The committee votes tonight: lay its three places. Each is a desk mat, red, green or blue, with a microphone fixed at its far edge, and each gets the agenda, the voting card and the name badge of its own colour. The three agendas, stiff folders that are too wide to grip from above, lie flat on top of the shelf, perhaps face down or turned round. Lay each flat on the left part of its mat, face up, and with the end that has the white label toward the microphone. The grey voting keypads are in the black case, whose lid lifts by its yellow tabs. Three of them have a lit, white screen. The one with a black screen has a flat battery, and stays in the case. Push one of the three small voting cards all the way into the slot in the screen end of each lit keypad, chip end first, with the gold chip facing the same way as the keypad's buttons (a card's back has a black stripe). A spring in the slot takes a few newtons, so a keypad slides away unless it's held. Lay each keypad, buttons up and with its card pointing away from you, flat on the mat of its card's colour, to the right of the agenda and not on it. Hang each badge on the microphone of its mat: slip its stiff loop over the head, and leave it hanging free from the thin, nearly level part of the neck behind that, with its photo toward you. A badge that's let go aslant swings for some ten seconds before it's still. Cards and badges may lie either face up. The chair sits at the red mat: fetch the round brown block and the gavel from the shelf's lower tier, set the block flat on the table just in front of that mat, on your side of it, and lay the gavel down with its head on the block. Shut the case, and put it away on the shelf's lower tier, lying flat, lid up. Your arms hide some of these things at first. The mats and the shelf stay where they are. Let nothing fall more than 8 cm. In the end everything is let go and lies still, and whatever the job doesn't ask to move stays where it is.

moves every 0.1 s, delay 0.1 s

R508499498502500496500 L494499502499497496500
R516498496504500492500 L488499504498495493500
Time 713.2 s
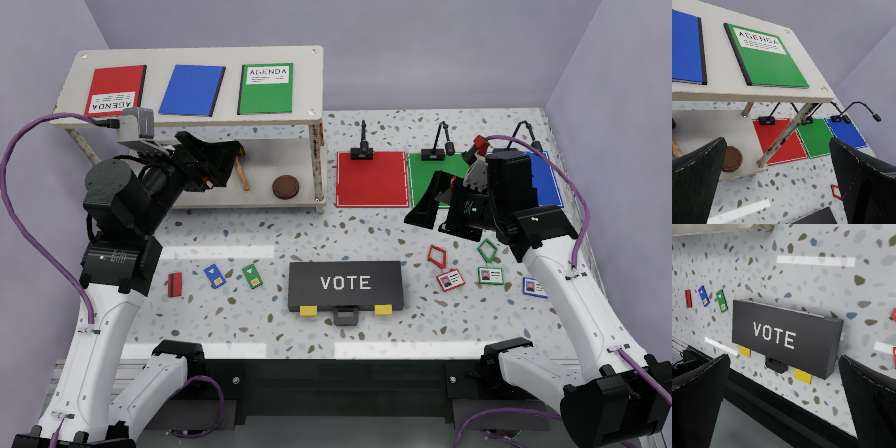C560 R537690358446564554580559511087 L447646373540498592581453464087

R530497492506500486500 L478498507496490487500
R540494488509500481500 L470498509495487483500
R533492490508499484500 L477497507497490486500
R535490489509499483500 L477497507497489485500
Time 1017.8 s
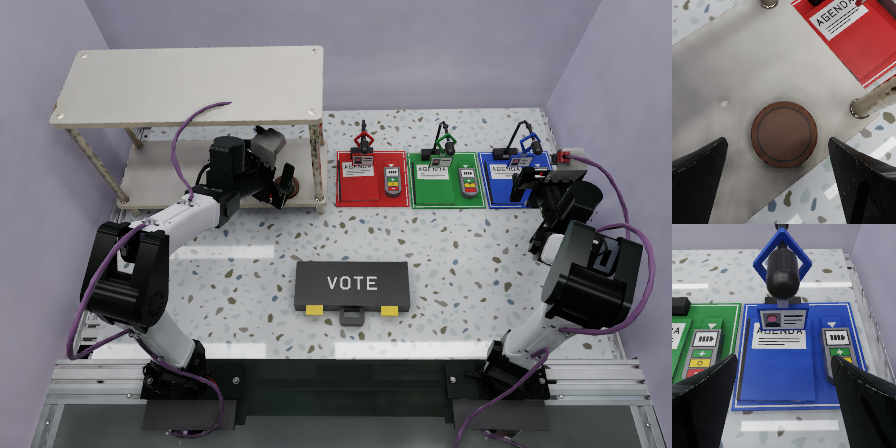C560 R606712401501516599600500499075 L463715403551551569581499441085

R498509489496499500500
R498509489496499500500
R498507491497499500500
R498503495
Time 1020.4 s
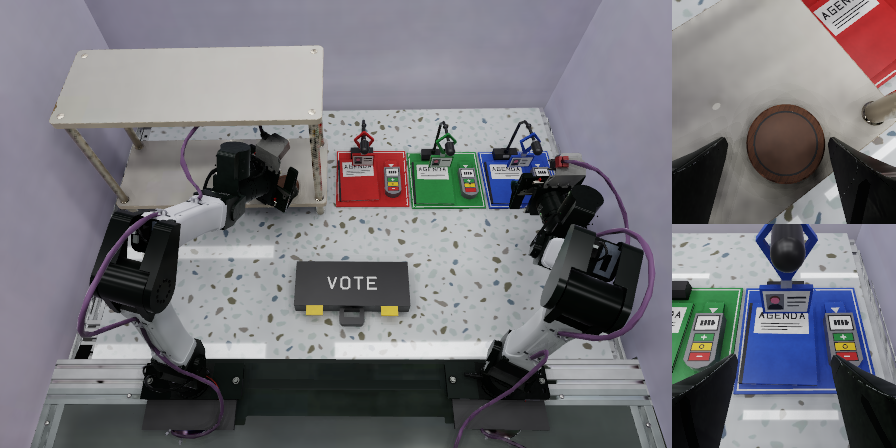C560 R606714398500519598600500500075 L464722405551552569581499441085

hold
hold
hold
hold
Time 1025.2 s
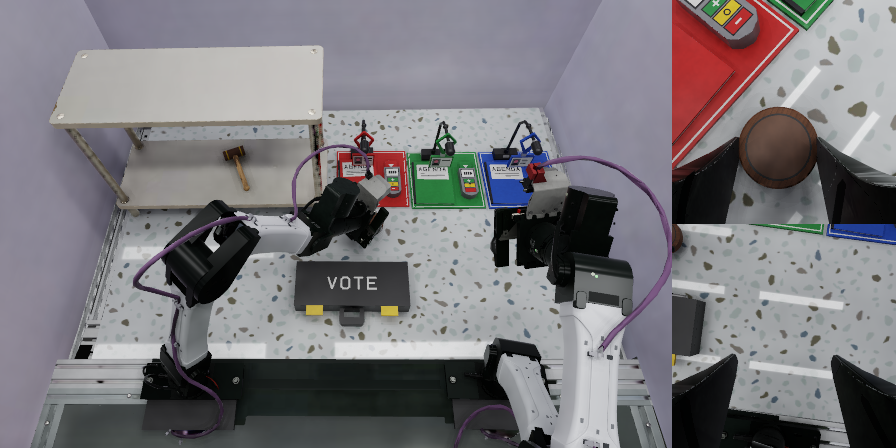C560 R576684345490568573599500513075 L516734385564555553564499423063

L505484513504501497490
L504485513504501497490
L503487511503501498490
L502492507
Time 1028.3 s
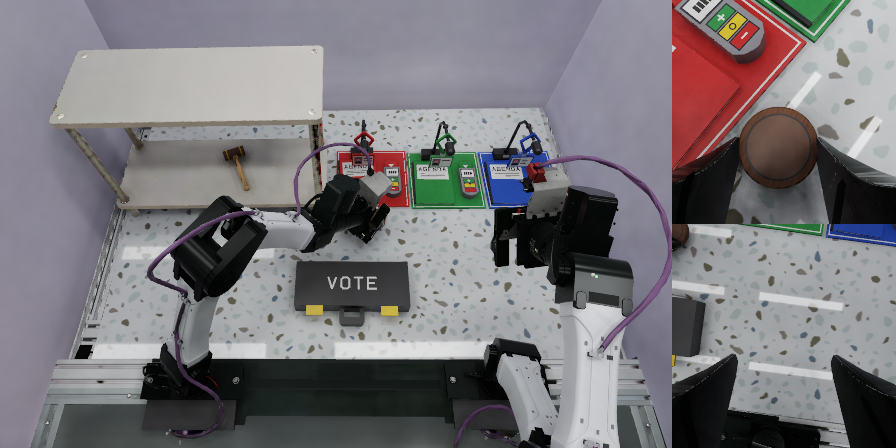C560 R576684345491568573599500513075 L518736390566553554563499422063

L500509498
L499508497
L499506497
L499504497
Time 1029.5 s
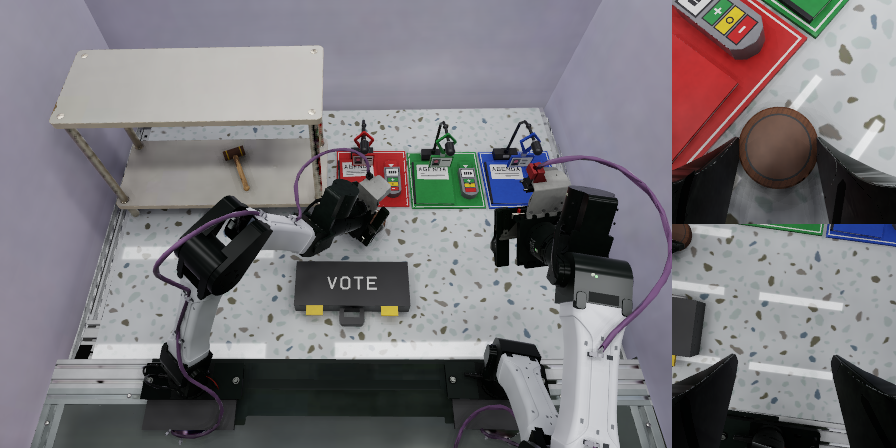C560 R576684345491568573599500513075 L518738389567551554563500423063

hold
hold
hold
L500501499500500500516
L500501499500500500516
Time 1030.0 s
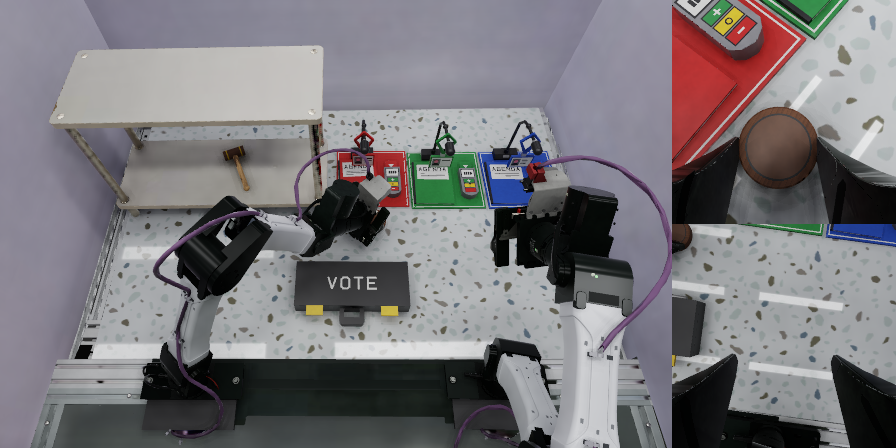C560 R576684345491568573599500513075 L518738389566551554564499423063

L500501499500500500515
hold
hold
hold
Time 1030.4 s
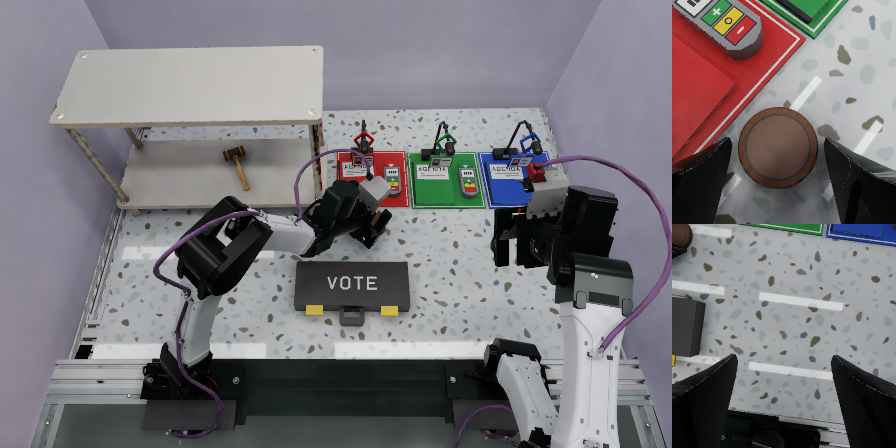C560 R576684345491568573599500513075 L518739389567551554564500423078

hold
L499494500
L499487500
L497474498
L494462495
L484449488502496500500
L476441482505493499500
L462444476507486498500
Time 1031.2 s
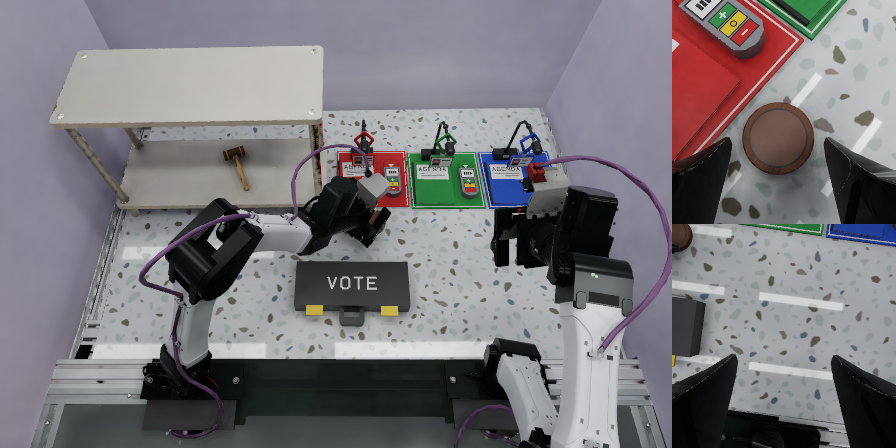C560 R576684345491568573599500513075 L515730386565551556565500424078

L454452474507481497500
L448458485506477494500
L447458497506474491500
L449461511507475490500
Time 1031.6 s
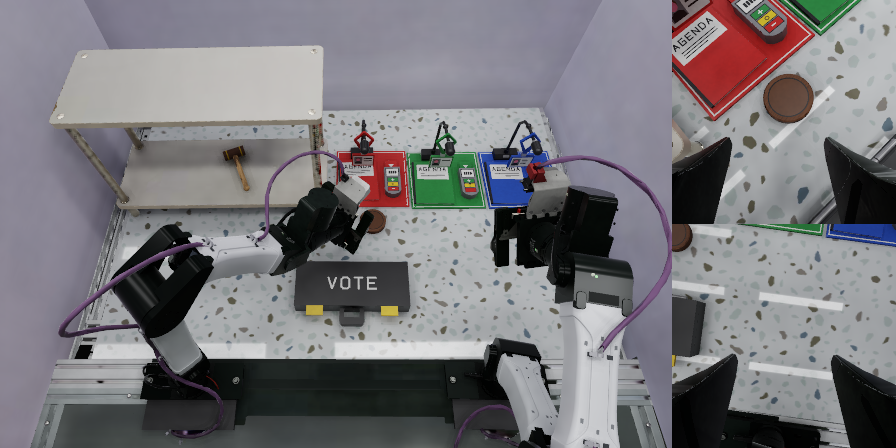C560 R576684345491568573599500513075 L502718378557545569577502436078

L451465518507476490500
L454471522506479491500
L452477526506479492500
L451480525506481493500
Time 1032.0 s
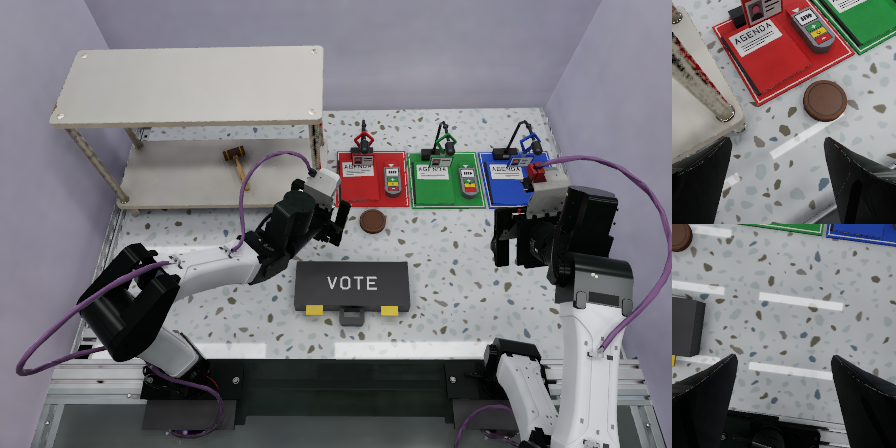C560 R576684345491568573599500513075 L489711382545538581588499452078

L450481525507481494500
L463482519506486495500
L464483519506486496500
L462485519507486497500
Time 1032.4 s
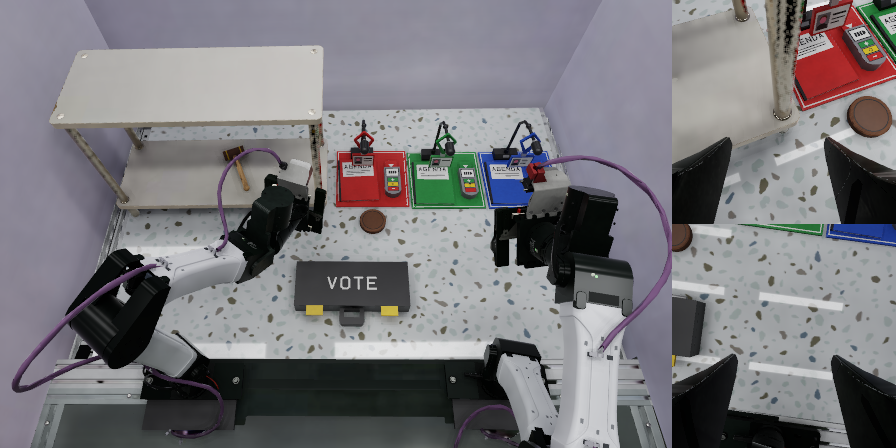C560 R576684345491568573599500513075 L478710387534534588594497465078

L452488522507484498500
L460488518506487498500
L461487519506486499500
L462487519506486499500
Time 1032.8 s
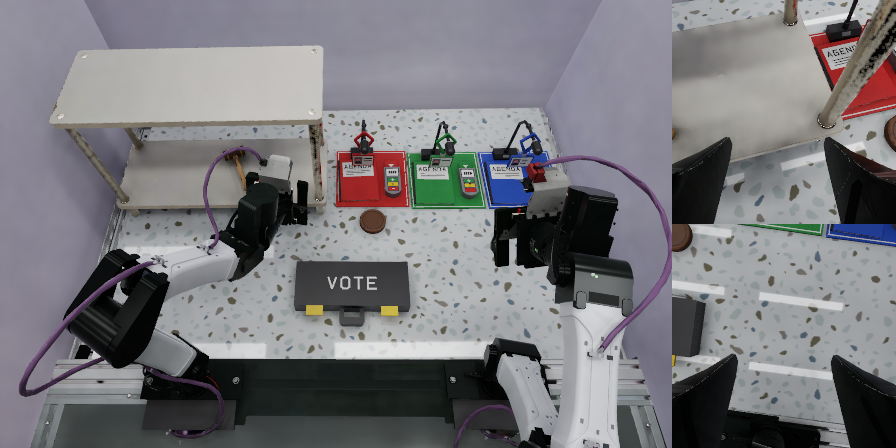C560 R576684345491568573599500513075 L467710392522532592597497477078

L454491522506483500500
L461493518505486501500
L462498519503485502500
L462501521502484503500
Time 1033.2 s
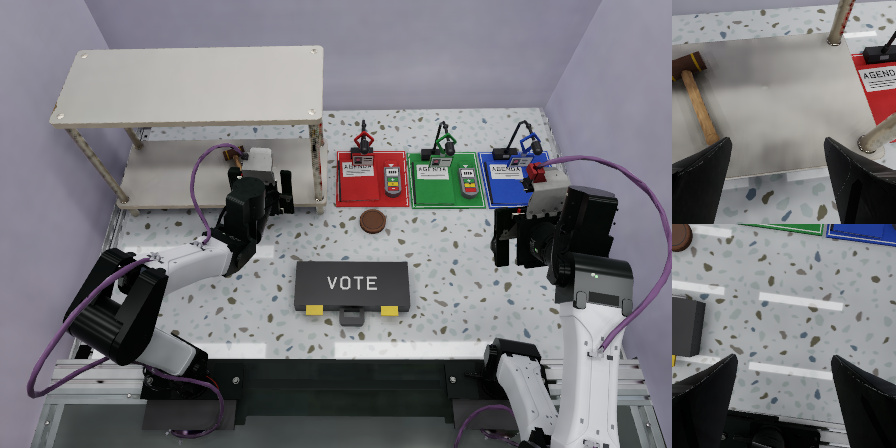C560 R576684345491568573599500513075 L457709397510528595599498490078

L456503525501482503500
L454500533501480502500
L458493539502480501500
L463487543503481501500
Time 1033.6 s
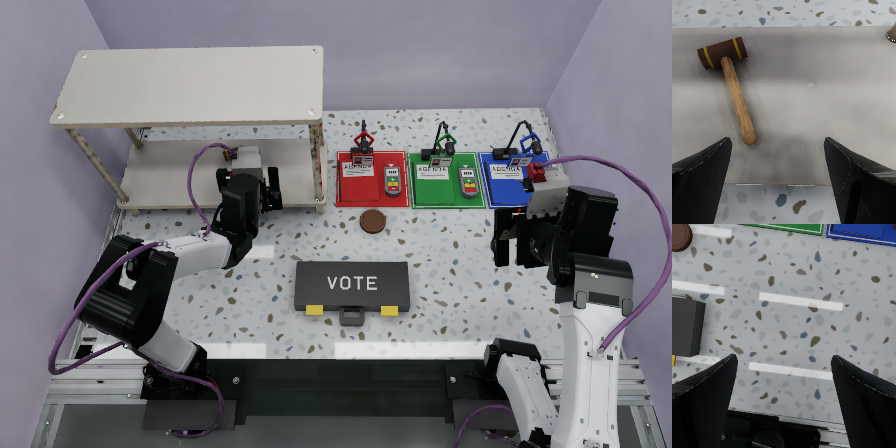C560 R576684345491568573599500513075 L445715404493532595600502507078

L466488544501482500500
L469492541498483499500
L472496536496484499500
L475499529495487499500
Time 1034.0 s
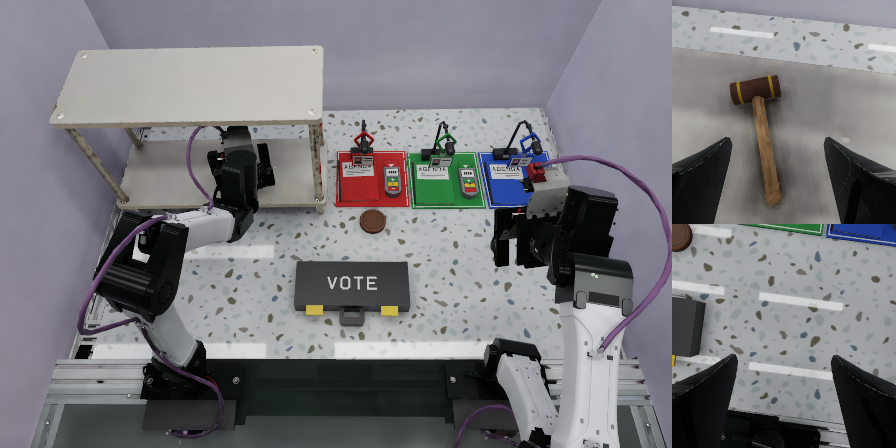C560 R576684345491568573599500513075 L438713417480531593598501521078

L479500518496490500500
L481500515496491500500
L482499514496492500500
L484496516497493499500
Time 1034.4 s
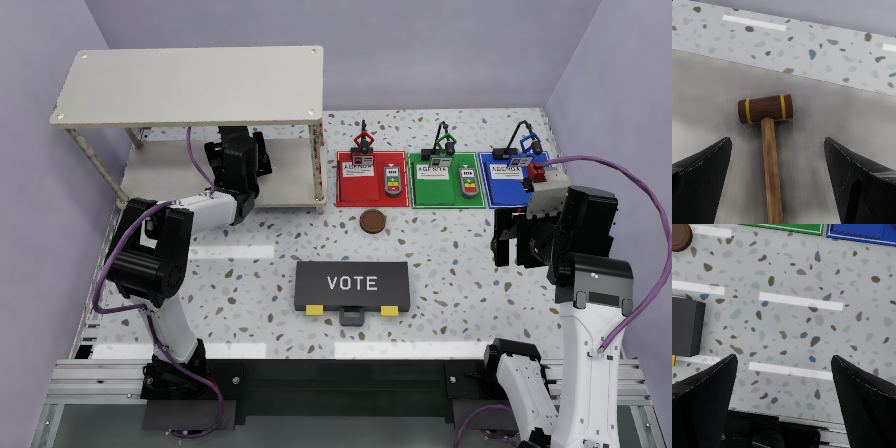C560 R576684345491568573599500513075 L436716421474535590596501528078

L483496514497493499500
L484496511497494499500
L485496511497494500500
L485496511498494500500
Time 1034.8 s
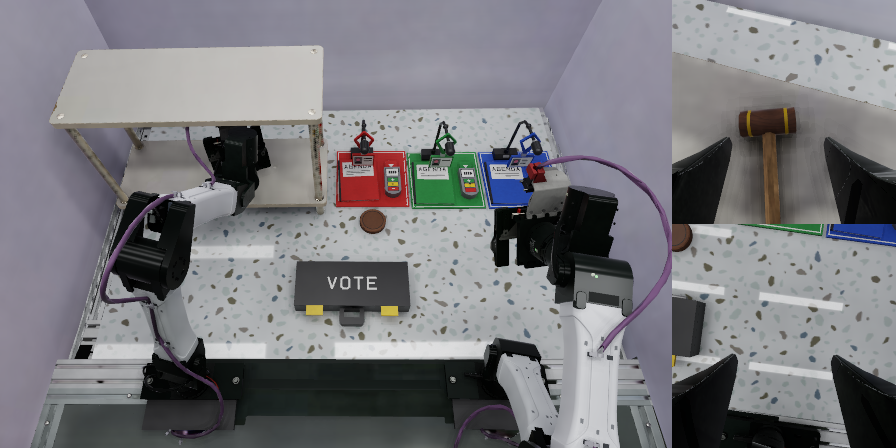C560 R576684345491568573599500513075 L434716425471537588595500531078

L485496511498494500500
L486495508498495500500
L487494506499496500500
L488493504499496500500
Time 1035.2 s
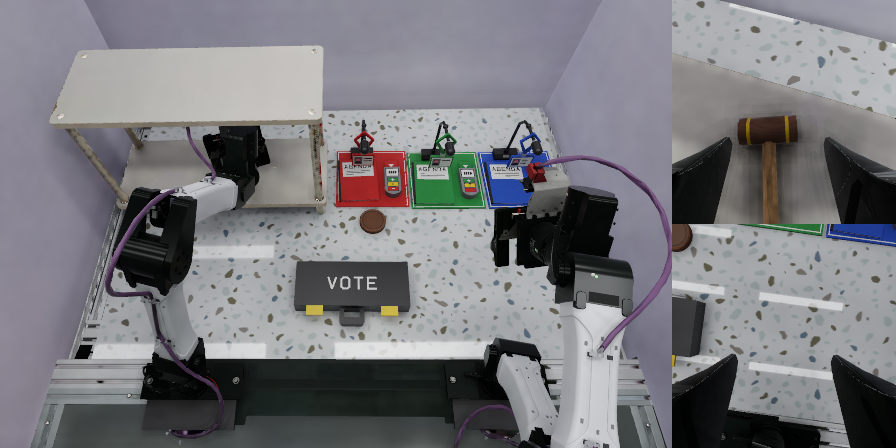C560 R576684345491568573599500513075 L433717426470538587595500532078

L489492504500497501500
L489492504500497501500
L489492504500497501500
L490492504500497501500
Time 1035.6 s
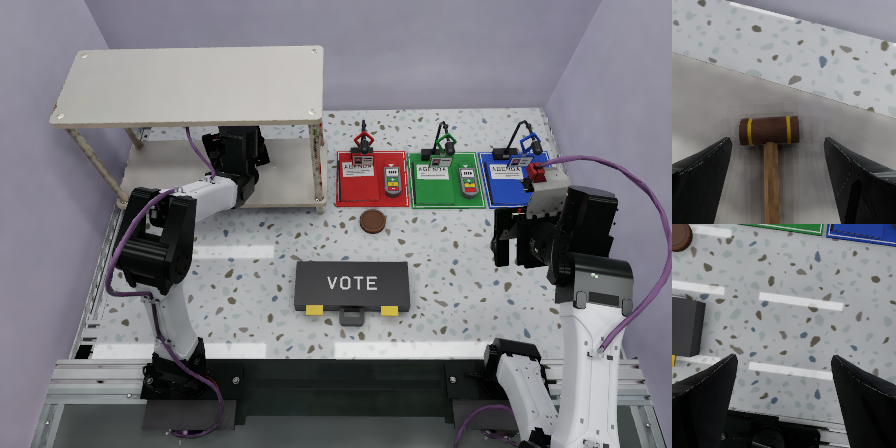C560 R576684345491568573599500513075 L432716427469538587594500533078

L493495502
L497498500
hold
hold
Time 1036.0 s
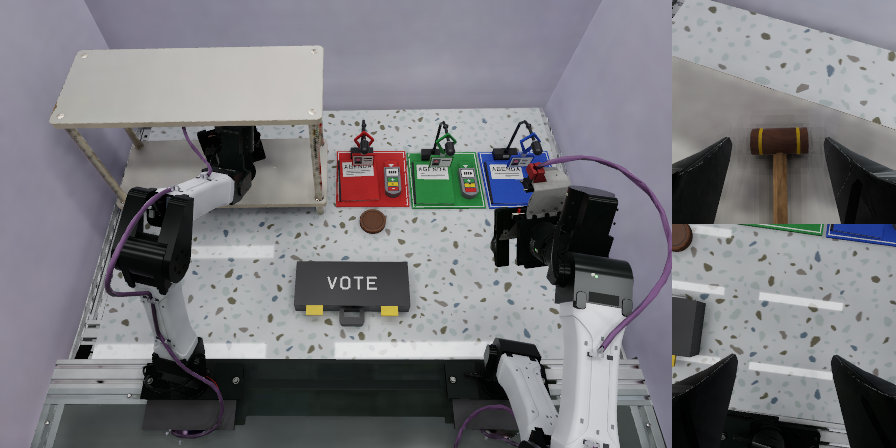C560 R576684345491568573599500513075 L430715427467539586593501535078

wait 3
L499504503
L498507506500499500500
L498508507
L497509507
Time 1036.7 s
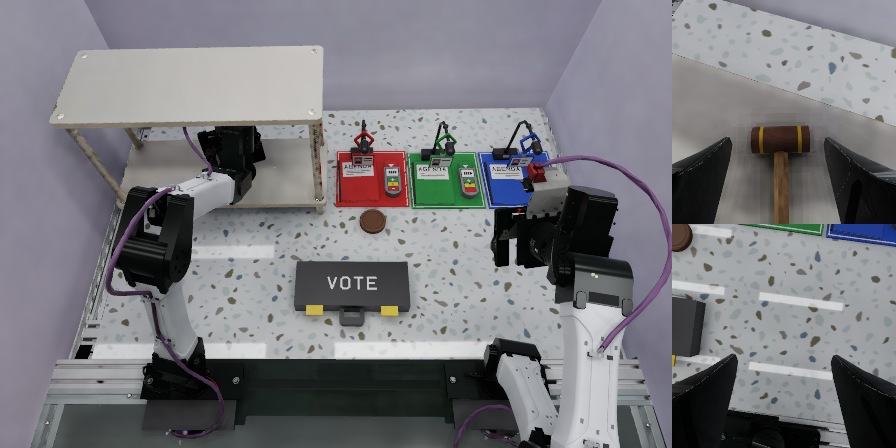C560 R576684345491568573599500513075 L430717428467540586593502536078

L497507506
L497505507503498499500
L498504507503499499500
L499504507503499499500
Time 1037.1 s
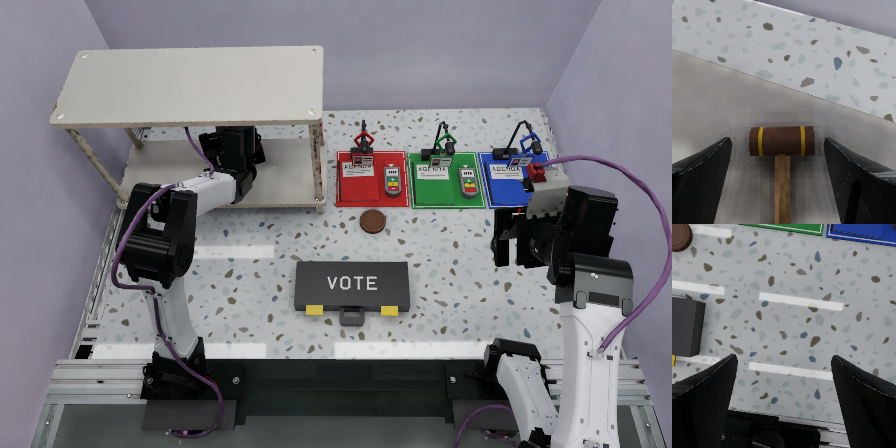C560 R576684345491568573599500513075 L429720428466541585593503536078

L499503506503499499500
L499500506504499499500
L499499505504499499500
L499497505504499499500
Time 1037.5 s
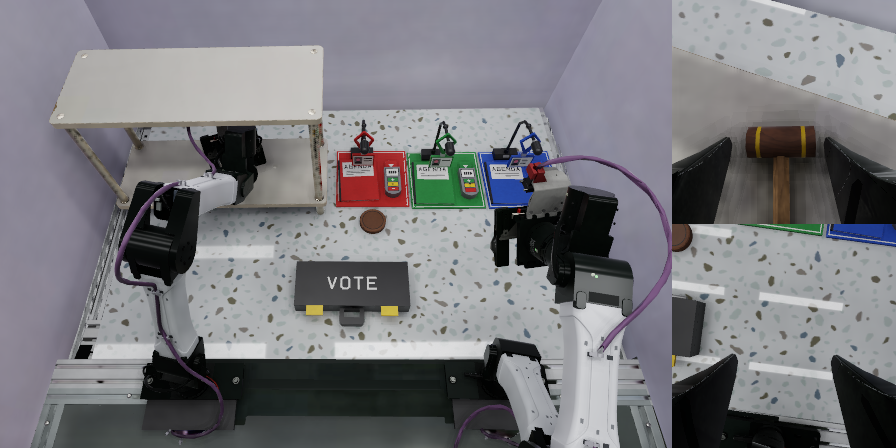C560 R576684345491568573599500513075 L429722429465541585593503537078

L499498504503499499500
L499499503503499499500
L499499503
L499499503
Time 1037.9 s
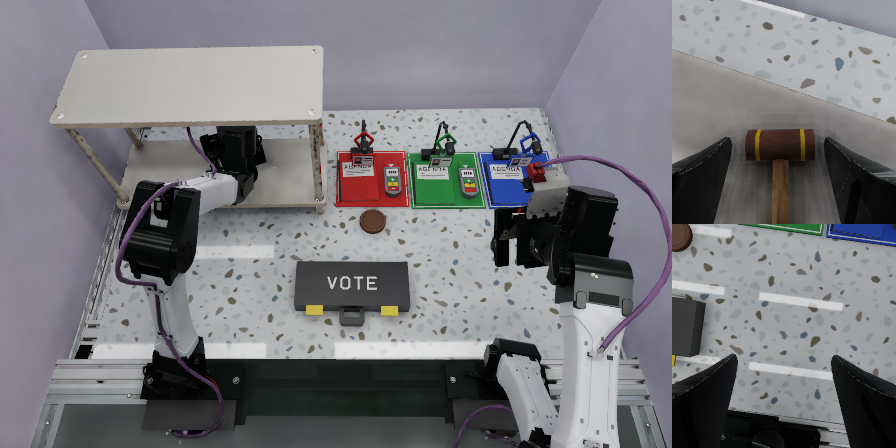C560 R576684345491568573599500513075 L429721430465539585593502537078

hold
hold
hold
L501502499
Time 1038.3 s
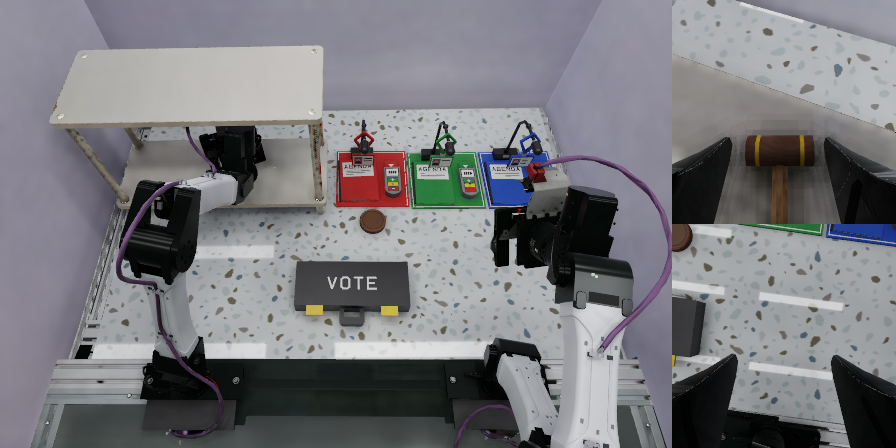C560 R576684345491568573599500513075 L429721430465538586593501538078

L501502499
L501502498
L501502498
L501502498
L500502499
L501502499
L501502499
L500502498
L500502498
L501502499
L500502499
L500501499
L500502499
L500502499
L500501499499501500460
L500501499499501500460
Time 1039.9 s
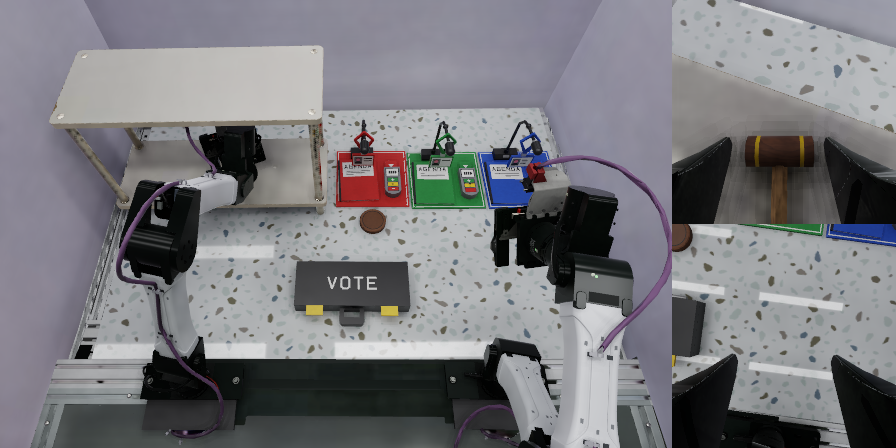C560 R576684345491568573599500513075 L429721430465538586593500538068

L500501499499501500460
L500502499499501500460
L500501499499501500460
L501501499499501500460
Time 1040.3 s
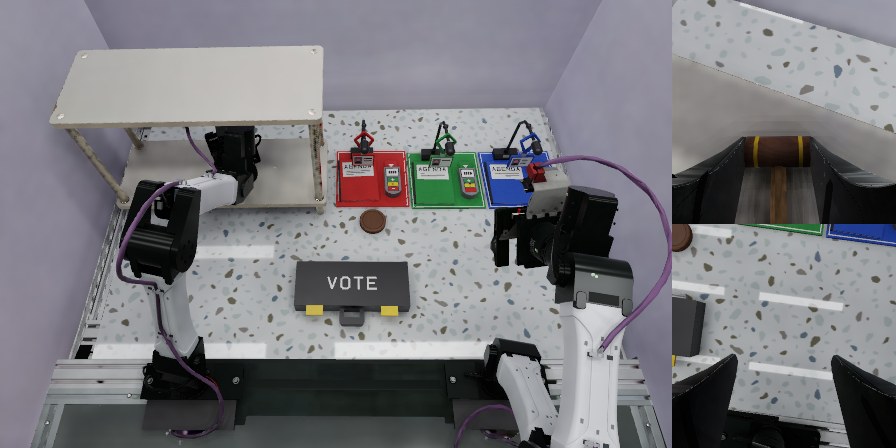C560 R576684345491568573599500513075 L429721430465538586593500538052

L501496498
L501490498
L504482491
L507473483
L516470473501504498490
L523467467504507496490
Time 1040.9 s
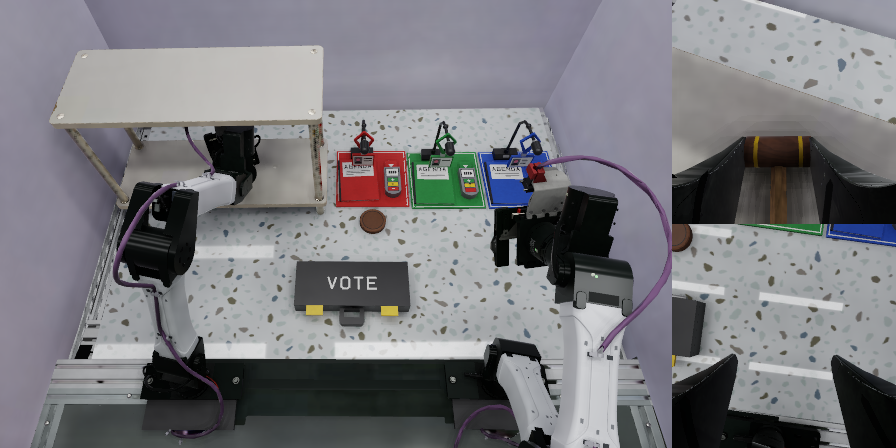C560 R576684345491568573599500513075 L428719426465541584593503538052

L523471476505506496490
L530477478506511495490
L534483478507514494490
L532488477507515494490
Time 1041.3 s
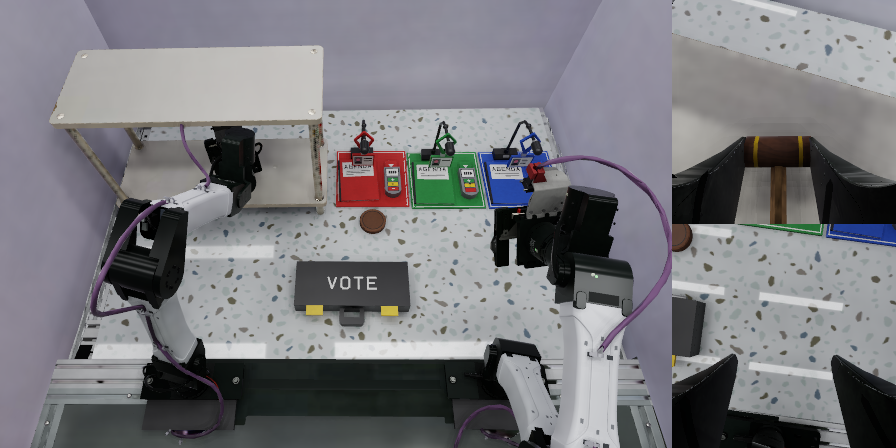C560 R576684345491568573599500513075 L433717417472542586595501531052

L539481478510517493490
L542473482514519492490
L541473482514518492490
L543473480514519493490
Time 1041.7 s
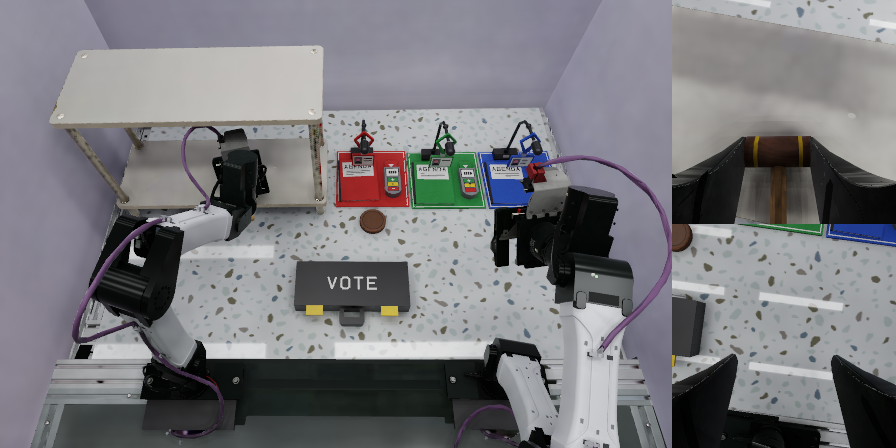C560 R576684345491568573599500513075 L442719406487542590599495516052

L545473481515519494490
L543474481514519495490
L544474480515520496490
L545473479515520496490
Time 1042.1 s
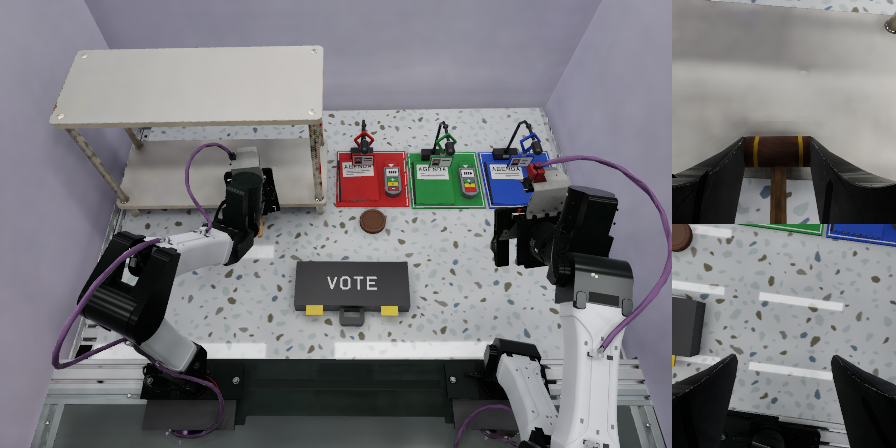C560 R576684345491568573599500513075 L452719398504538593600491499052

L543473480515519496490
L547473480515519496490
L547472481515519496490
L546473483515518497490
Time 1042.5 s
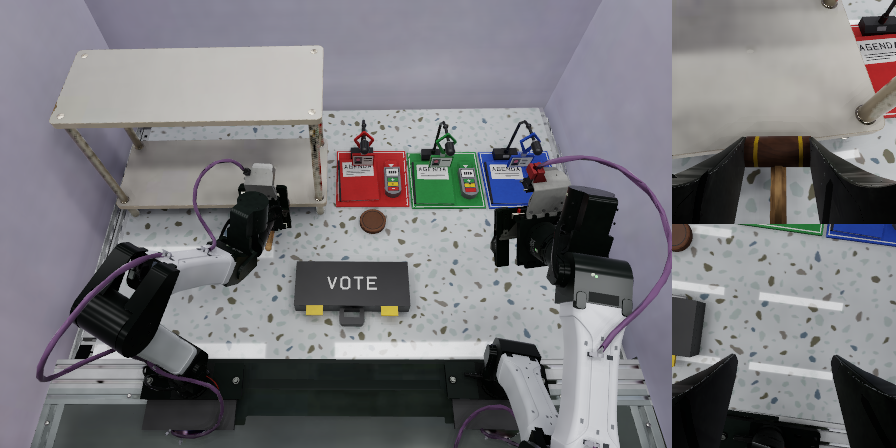C560 R576684345491568573599500513075 L463719390520532593598491482052

L548474484515519497490
L550473486515519498490
L551475487514518498490
L553482491511518499490
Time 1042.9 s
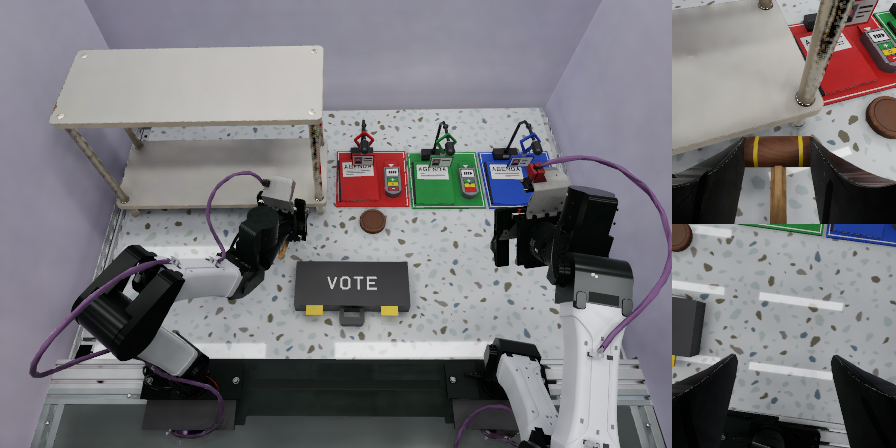C560 R576684345491568573599500513075 L476716384536525590593493465052

L554488494510517500490
L555487498509517500490
L559483505510517498490
L562479510510516496490
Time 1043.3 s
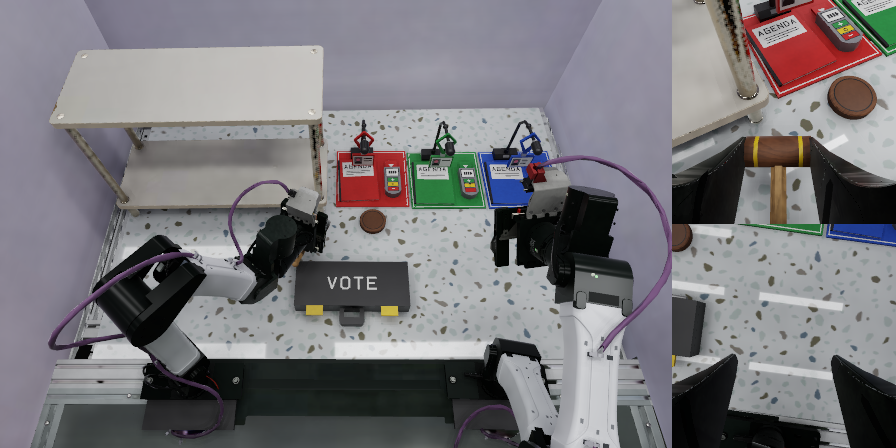C560 R576684345491568573599500513075 L488721381547527584587498451052

L561481513509515496490
L558488513508515497490
L554490513507514497490
L548491513506512497490
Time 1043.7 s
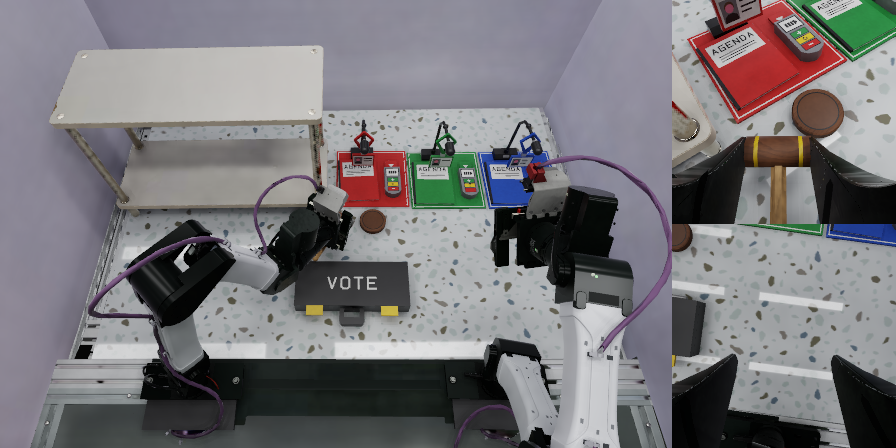C560 R576684345491568573599500513075 L502724384556527578581499442052

L542489511506511497490
L535485508506509496490
L530485507505508496490
L527487506505507496490
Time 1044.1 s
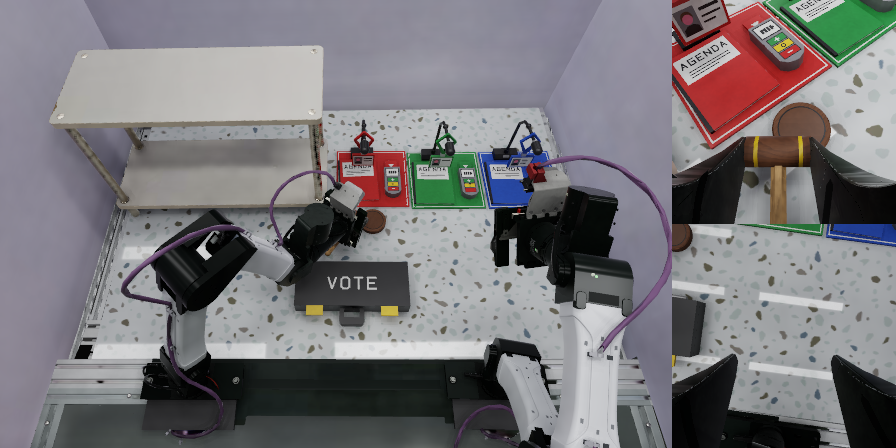C560 R576684345491568573599500513075 L509727387561527574578500437052

L527488506505507497490
L525489506504506497490
L524488506504506497490
L523487506504506497490
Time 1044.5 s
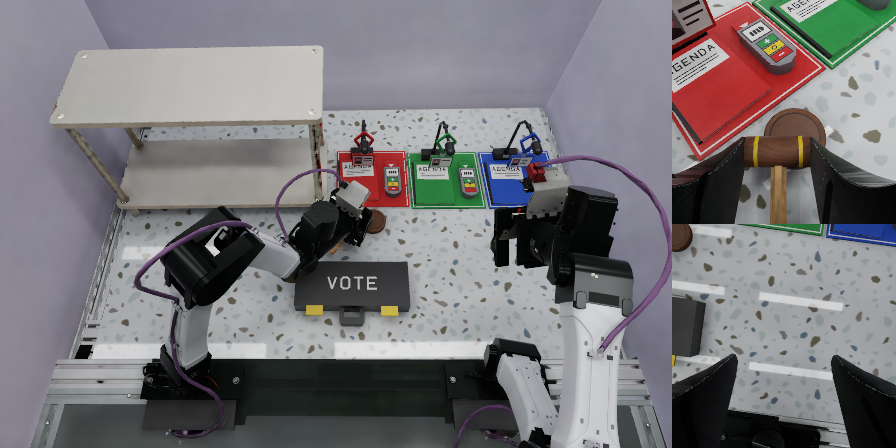C560 R576684345491568573599500513075 L512729388563528573576499435052

L522489505504506497490
L521490505504505498490
L518488504504504498490
L517486504504504497490
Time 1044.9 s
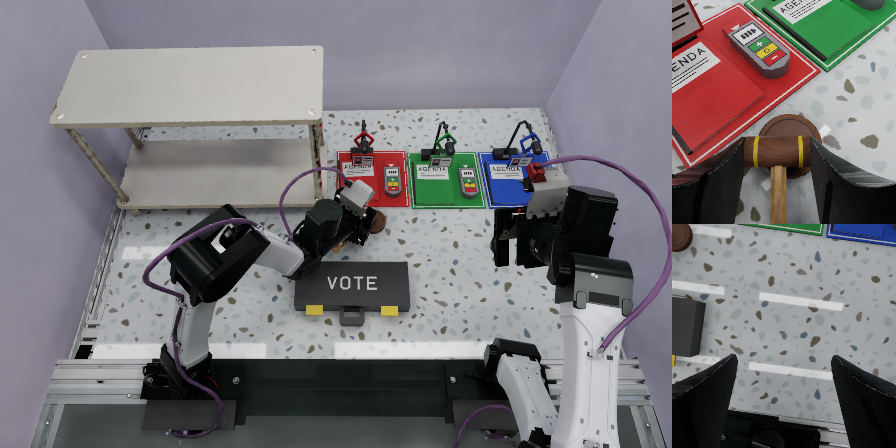C560 R576684345491568573599500513075 L514730389564529571574499433052

L515484503505504497490
L515484503505504497490
L515484503505503497490
L515484503505503497490
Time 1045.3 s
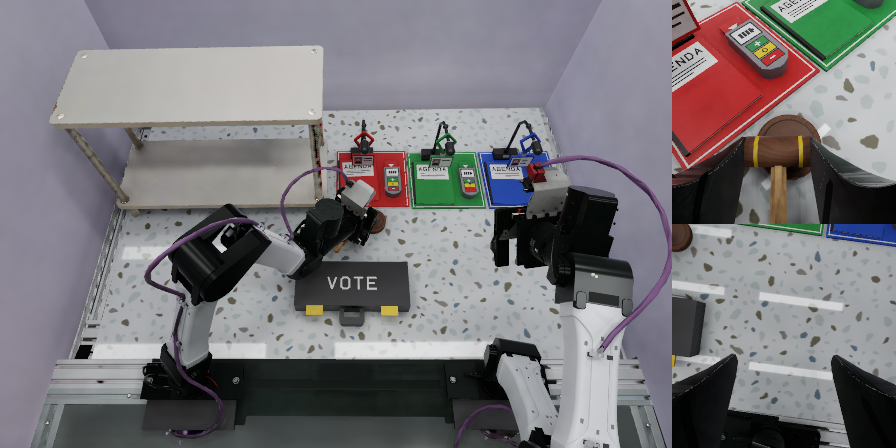C560 R576684345491568573599500513075 L514730389565528571574499432052

L513485502504503497490
L510489500503502498490
L505494499
L502496500
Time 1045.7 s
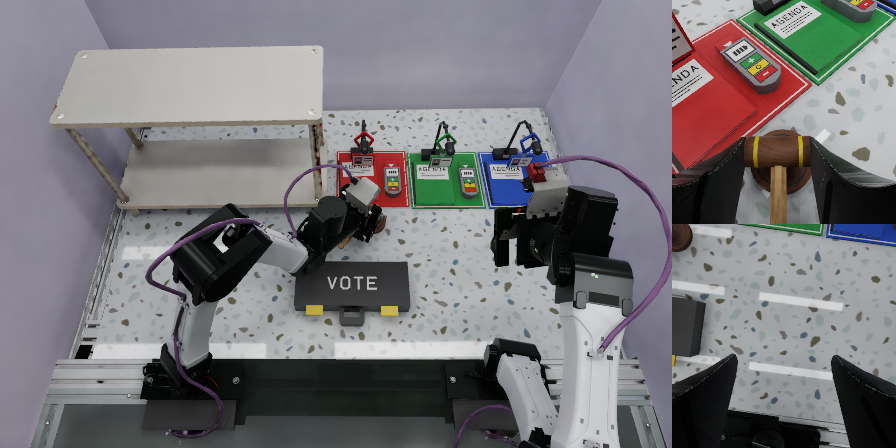C560 R576684345491568573599500513075 L518727390567525570572500431052

L501496501
L500497502
L500497502
L500497501
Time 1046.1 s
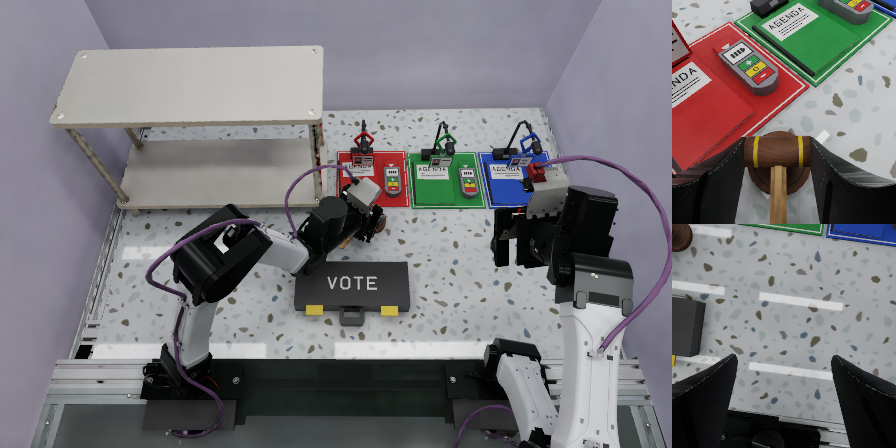C560 R576684345491568573599500513075 L518727390567525570572500431052

L499498501
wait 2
L500506500
L500511500
L500513500
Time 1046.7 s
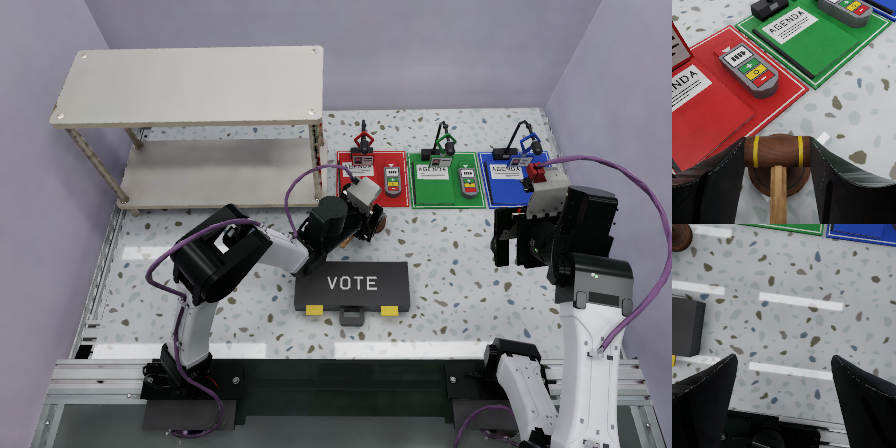C560 R576684345491568573599500513075 L518726390568523570572500431052

L499517499
L499514499
L499512499
L499513499
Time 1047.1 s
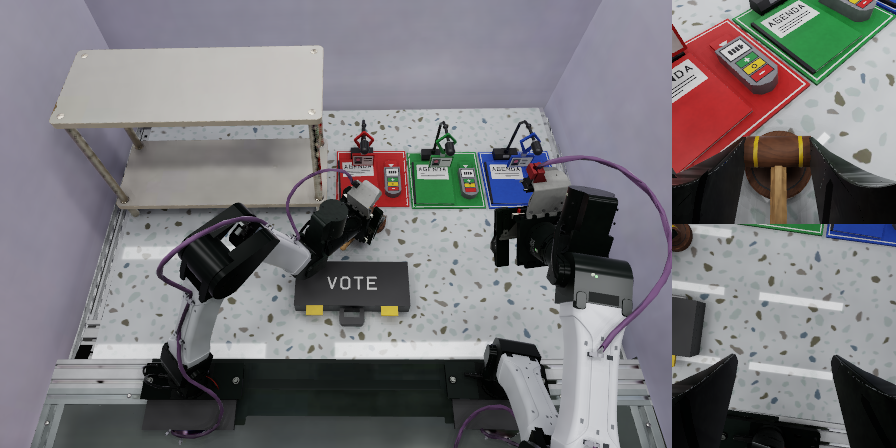C560 R576684345491568573599500513075 L519730390567524570572500431052

L498512498
L498512498
L498512498
L498511498
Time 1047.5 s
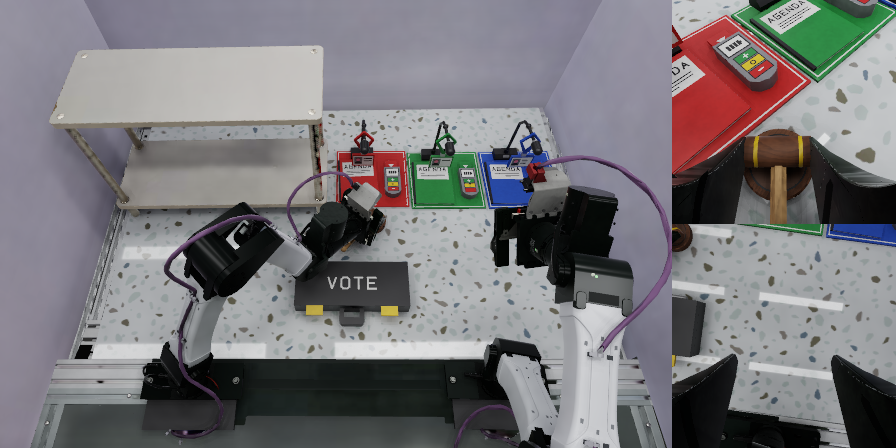C560 R576684345491568573599500513075 L519732390568523570572500431052

L498510498
L497508497
L497507497
L497508497
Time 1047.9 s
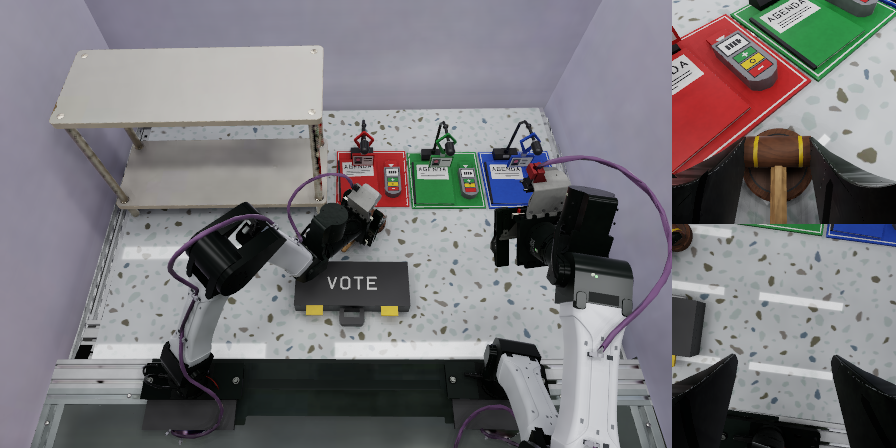C560 R576684345491568573599500513075 L519732390568522570572500431052

L497508497
L497508497
L497507497
L497508497
L497507497
L497507497
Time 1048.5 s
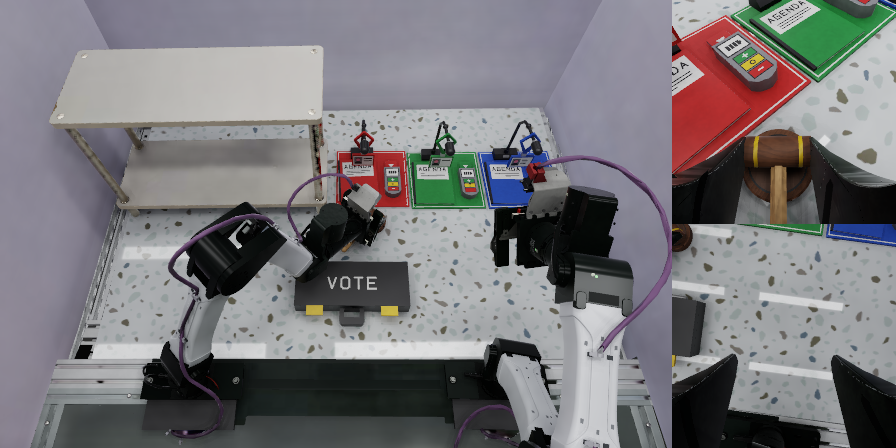C560 R576684345491568573599500513075 L519732390568522570572500431052

L498507497
L498508497
L498508497
L498508497
L498507498
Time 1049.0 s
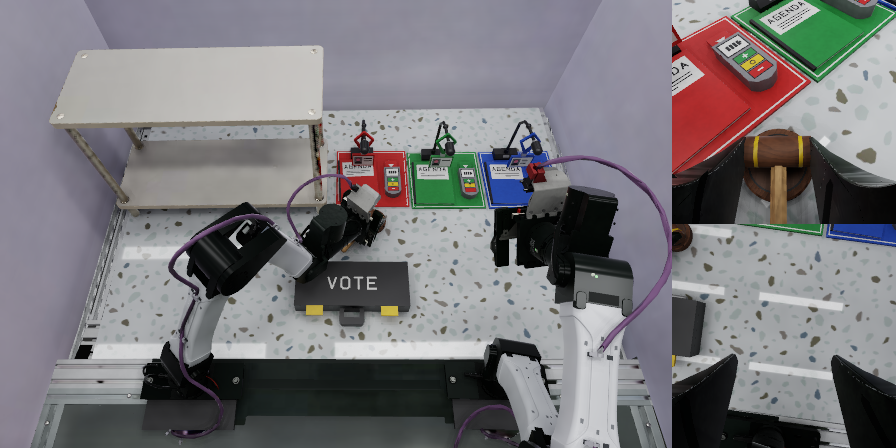C560 R576684345491568573599500513075 L519733390568522570572500430052

L498506499
L499504500
L499504500
L499504500
L499504500
L499504500
L499504500
L499504500
L499504500
L499503500499500501520
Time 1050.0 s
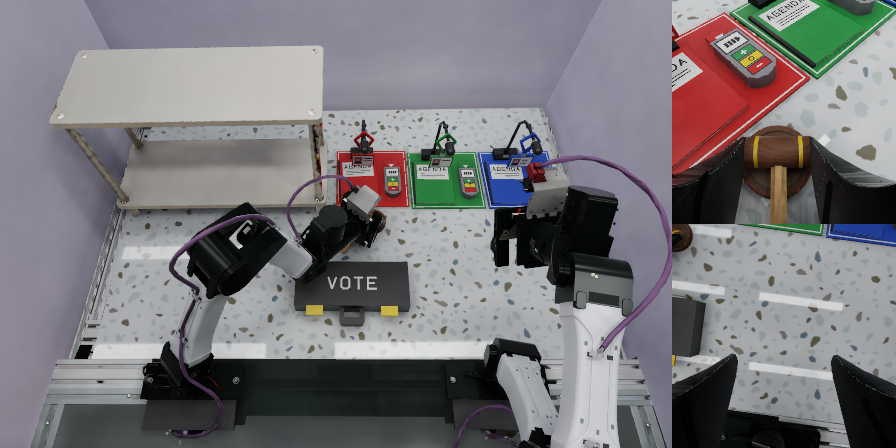C560 R576684345491568573599500513075 L519733390568522570572500430051

L499503500499500501520
L499504500499500501519
L501494502
L504484504504500495500
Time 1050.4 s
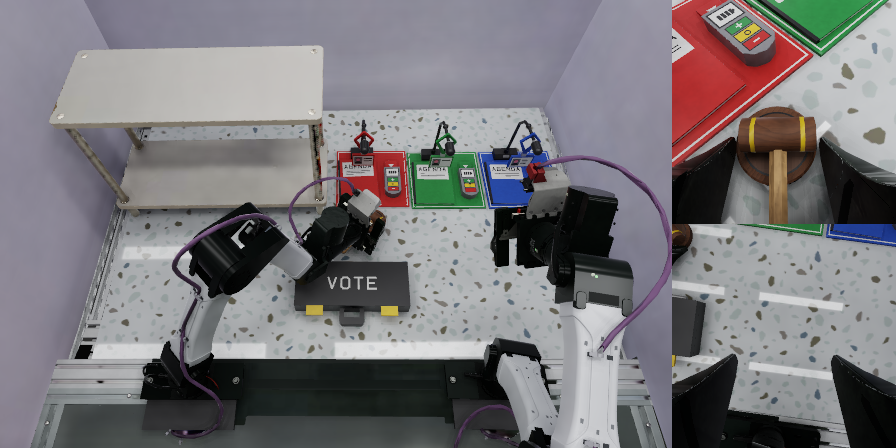C560 R576684345491568573599500513075 L517739388566529569572500431070

L504482504505500495500
L504483504505500495500
L504477504505501495500
L504471503504501495500
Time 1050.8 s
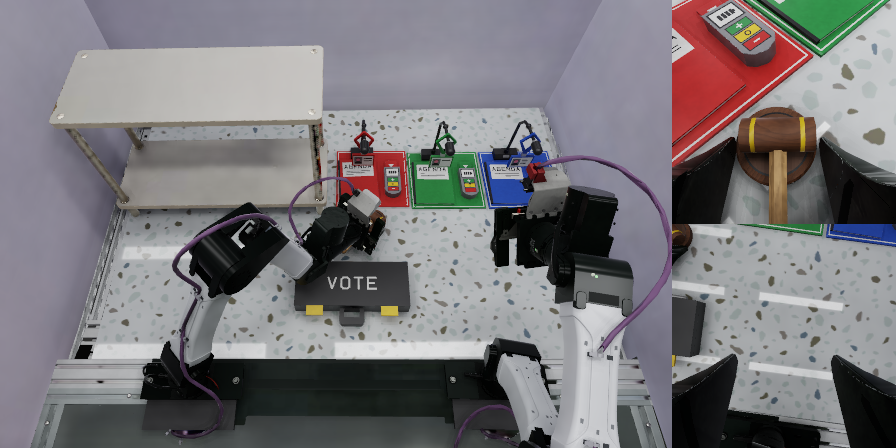C560 R576684345491568573599500513075 L518738389567528569572500431070

L501462501503500496500
L498451499503500497500
L499447488500498497500
L501452477496495498500
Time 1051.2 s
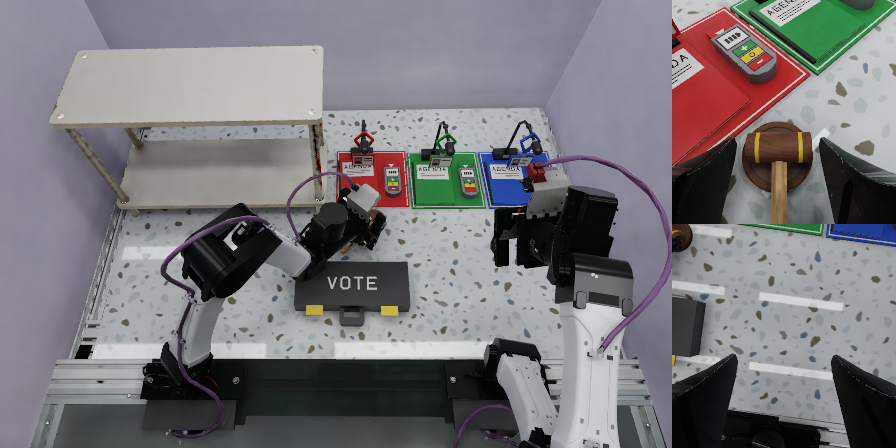C560 R576684345491568573599500513075 L518727389567523570572500431070

L504470464490492500500
L506486456486489501500
L502498459485487503500
L495504460485484504500
